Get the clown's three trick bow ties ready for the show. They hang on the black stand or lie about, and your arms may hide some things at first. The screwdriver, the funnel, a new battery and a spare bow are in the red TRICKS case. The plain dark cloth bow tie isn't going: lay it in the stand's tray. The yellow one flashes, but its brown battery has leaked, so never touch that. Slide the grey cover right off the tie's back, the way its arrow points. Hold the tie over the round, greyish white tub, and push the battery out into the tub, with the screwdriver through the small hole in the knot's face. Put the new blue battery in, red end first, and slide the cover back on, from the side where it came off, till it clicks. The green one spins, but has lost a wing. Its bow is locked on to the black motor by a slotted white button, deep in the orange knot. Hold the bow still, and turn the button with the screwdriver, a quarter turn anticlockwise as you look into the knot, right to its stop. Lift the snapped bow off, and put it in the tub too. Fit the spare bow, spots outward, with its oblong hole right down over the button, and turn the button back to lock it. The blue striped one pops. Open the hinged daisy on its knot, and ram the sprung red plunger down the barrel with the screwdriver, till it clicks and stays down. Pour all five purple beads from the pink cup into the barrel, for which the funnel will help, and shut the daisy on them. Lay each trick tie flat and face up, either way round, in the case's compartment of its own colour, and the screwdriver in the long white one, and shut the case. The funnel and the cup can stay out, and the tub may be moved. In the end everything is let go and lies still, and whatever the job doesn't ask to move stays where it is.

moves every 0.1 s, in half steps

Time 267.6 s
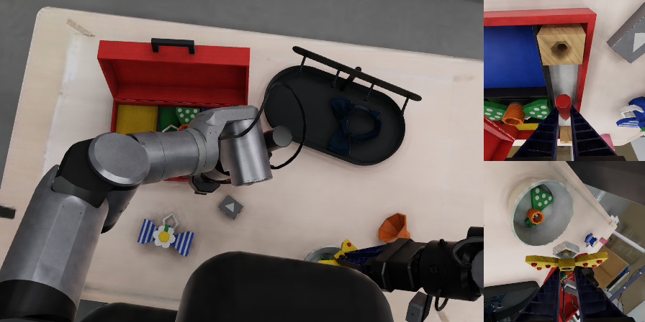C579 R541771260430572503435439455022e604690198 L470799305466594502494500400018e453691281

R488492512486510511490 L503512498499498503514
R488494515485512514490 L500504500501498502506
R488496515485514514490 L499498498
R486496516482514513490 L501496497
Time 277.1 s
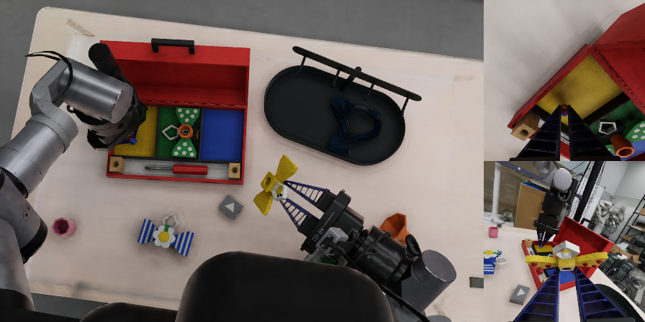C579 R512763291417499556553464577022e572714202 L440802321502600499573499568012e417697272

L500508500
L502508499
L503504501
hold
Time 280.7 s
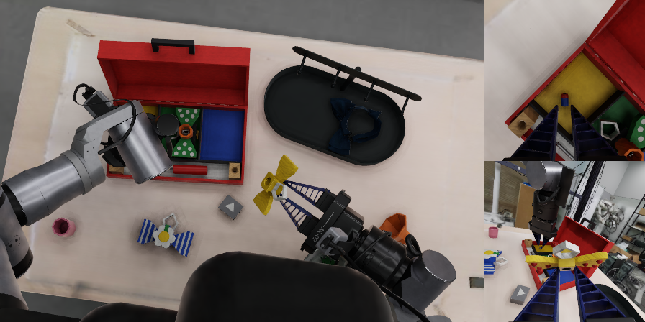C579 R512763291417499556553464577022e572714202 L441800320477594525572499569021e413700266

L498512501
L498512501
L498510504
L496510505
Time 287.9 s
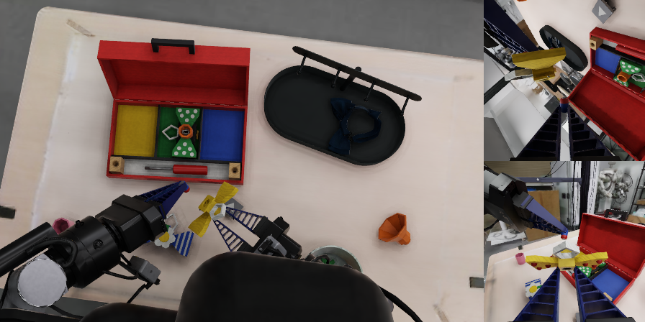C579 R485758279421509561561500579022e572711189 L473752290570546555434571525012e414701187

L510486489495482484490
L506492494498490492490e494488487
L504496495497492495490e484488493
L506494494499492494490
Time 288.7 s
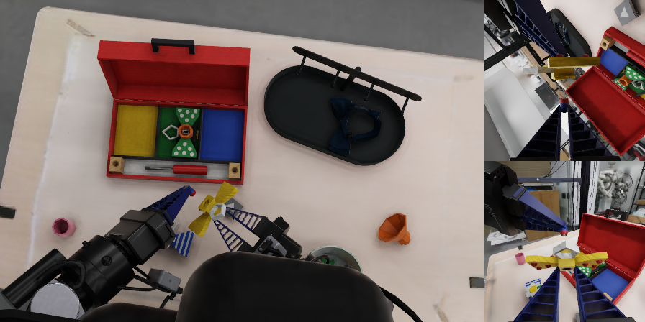C579 R485758279421509561561500579022e572711189 L476749287565540564440579512012e417697180

L504496495
hold
hold
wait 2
L503506498
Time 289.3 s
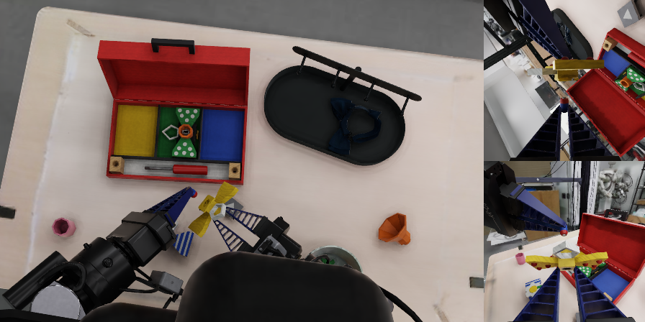C579 R485758279421509561561500579022e572711189 L476749287566539565441580512012e416697180

L507510496
L511510495498500497490
L508506498e485500507
L506506499e484500508
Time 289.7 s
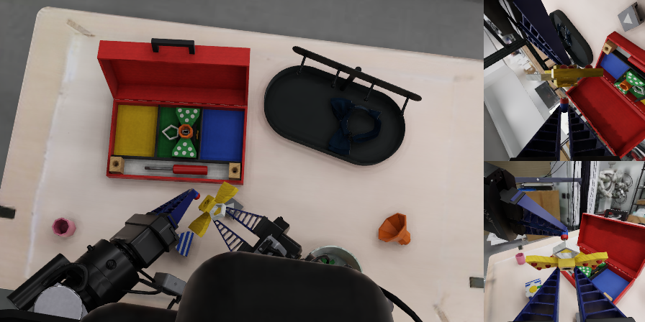C579 R485758279421509561561500579022e572711189 L477750286566539565442581510012e416697180

L508508498
L510506496
L508506498
L506504499
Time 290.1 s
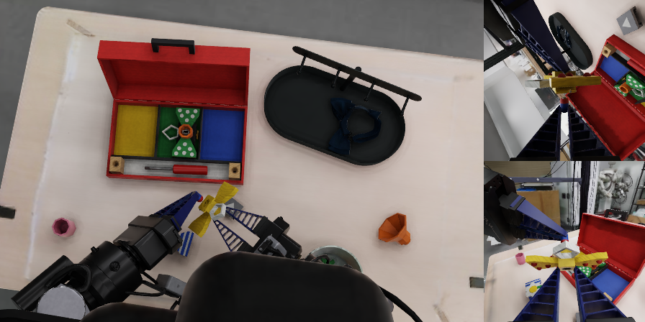C579 R485758279421509561561500579022e572711189 L478751286566539564442580511012e416697181

Le493500504
Le491500505
hold
hold
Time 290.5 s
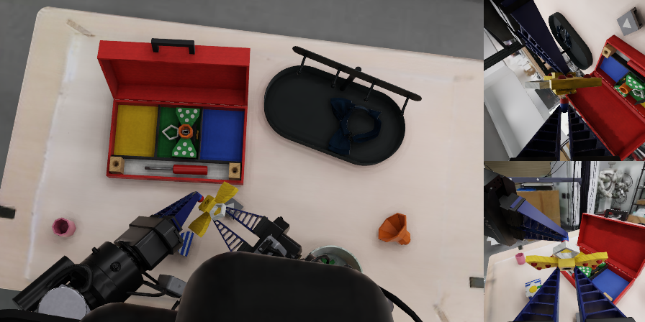C579 R485758279421509561561500579022e572711189 L479752286566539564442581511012e415697181

hold
L504502500497502499490
L505506497
L505504497
L505504497
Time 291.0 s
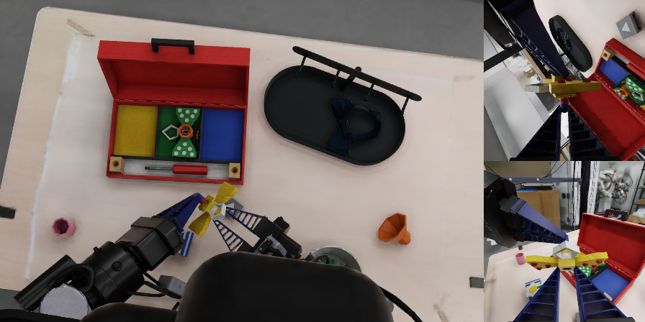C579 R485758279421509561561500579022e572711189 L479753285567540563442581510012e414697182

L507504496
L505502497
L505504497
L507506496e495500503
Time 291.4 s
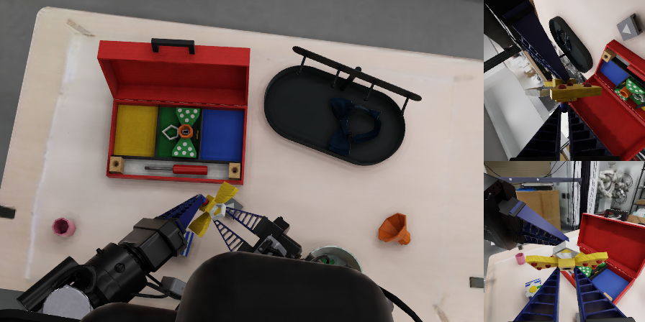C579 R485758279421509561561500579022e572711189 L480753284567540563442581510012e415697181

L505504497e492498502
L506504494
L507504496
L505504497
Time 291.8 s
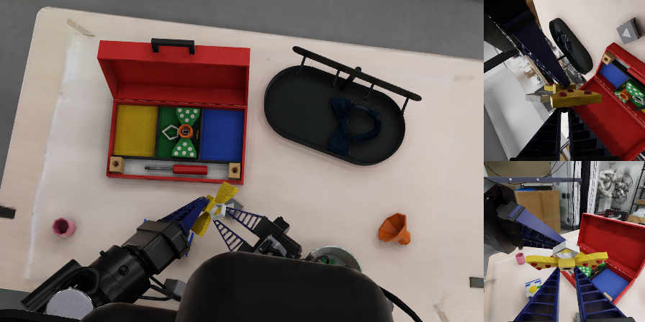C579 R485758279421509561561500579022e572711189 L482754284567540563442581511012e414697182

hold
hold
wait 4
L500500500500500500514
L500500500500500500509
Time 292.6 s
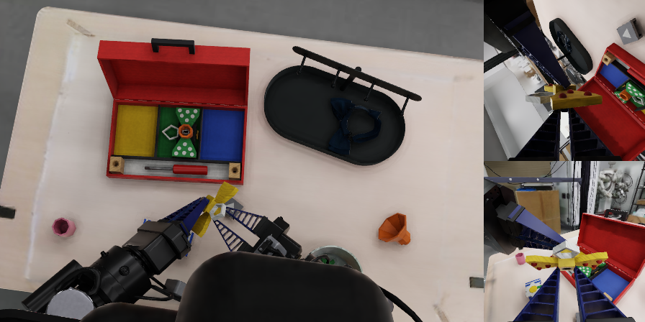C579 R485758279421509561561500579022e572711189 L482754284567540563442581510017e415697181

L500500500500500500506
hold
hold
hold
L479484515
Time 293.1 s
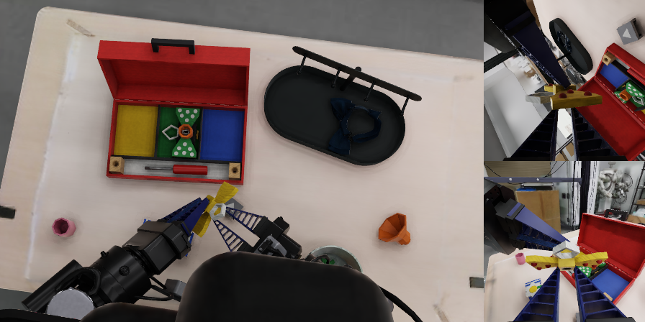C579 R485758279421509561561500579022e572711189 L481754284567540563443581510020e414697182

L460468531
L469474526
L492488510
hold
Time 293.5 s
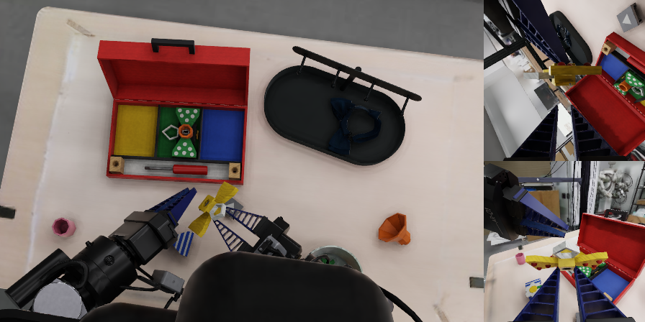C579 R485758279421509561561500579022e572711189 L477750287566540563442581510020e410697184

hold
R509498499 L502502503509510511500
R521496499 L504506507516520523500
R537494499 L505508509518524526500
R546494498 L505508509520524525500
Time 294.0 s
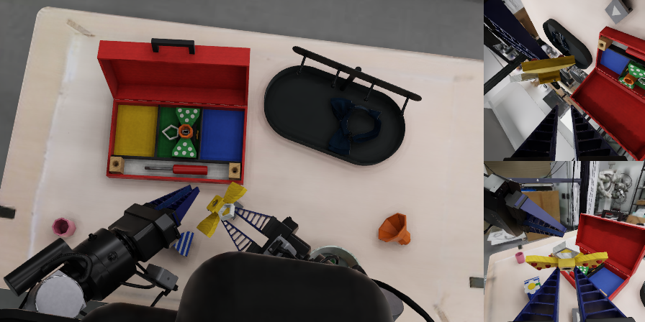C579 R490757279421509560561500580022e575709189 L478752288568543559434570526020e407698188

R557492498 L505508509520526525536
R564490498 L504510507518526526536
R566490497 L504508507520524525524
R563490496 L504508507521524522506
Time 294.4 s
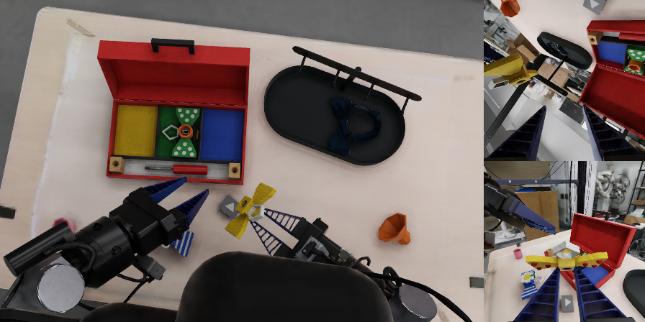C579 R501755279421509560561500580022e581706187 L478753289570547554429554545055e403699193

R557490498 L506510506519526524500
R553492498 L506510506519526524500
R543494497 L507508507521526522500
R537496499e526484505 L504512507521526522500
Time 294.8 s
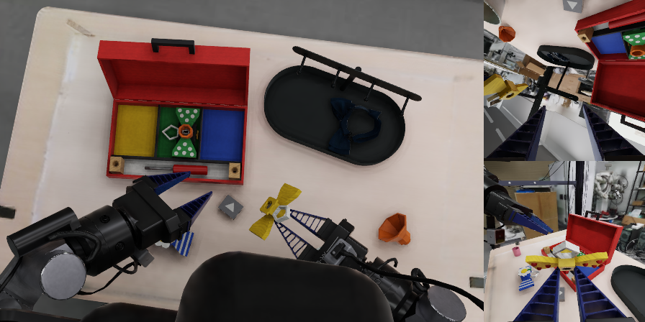C579 R511753278421509560561500580022e586702186 L480755291571551548432534565056e399700200

R525498499e523488507 L503512505521526522500
R515500498 L505512504519526524500
R506500499 L505510504519526524500e494506529
R504500500 L506510506521526522500
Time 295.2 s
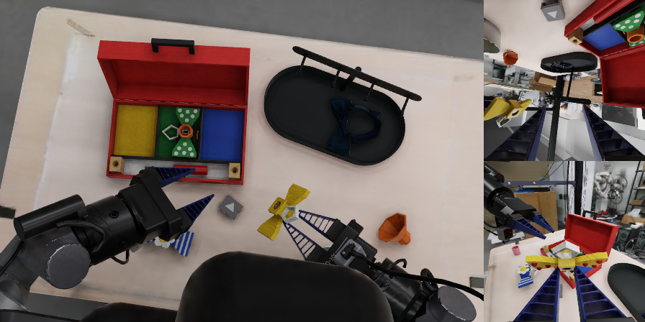C579 R515753278421509561561500579022e589700187 L481758291570557542443510582056e396700207

L504510507522526521500
L505512504521528522500
L504512502520528521500
L505512504521526520500
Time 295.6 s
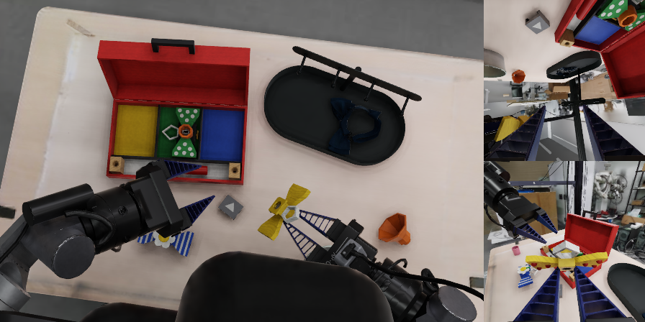C579 R515753278421509561561500579022e589700187 L482760292569562537460489591056e394700214

L504514502520526521500
L503514501521528522500
L502512503522528521500
L503514501521526520500
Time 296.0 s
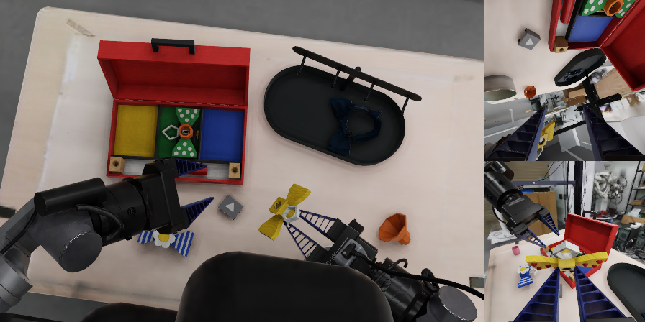C579 R515753278421509561561500579022e589700187 L482762292567566534479472594056e392700219

L504514500521526520500
L504516500520528521500
L503514501520528521500
L503514501521528520500
